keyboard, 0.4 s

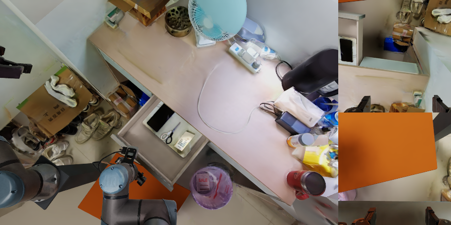R -152 873 -52, 3 100 4, -76 0 65, 72. L -395 448 247, 24 89 39, -84 0 54, 88. Camera 874, 0 97 23, 100 0 0

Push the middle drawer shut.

R> d3 f21 w4 i1 l1
